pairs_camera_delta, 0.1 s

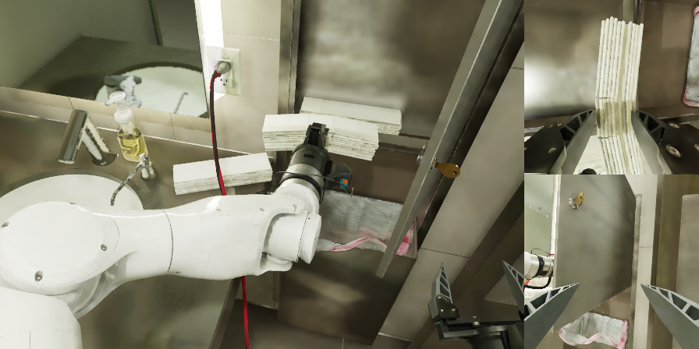R 309 139 570, -4 -84 54, 100 -6 -3, 84. L 117 -78 823, 29 -55 78, -5 81 59, 46. Camera 712, 0 -70 -72

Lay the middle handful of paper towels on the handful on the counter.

L: position x=-20 y=+8 z=+8 rotation rx=-0.4 ry=-0.9 rz=-1.5 grip=-43
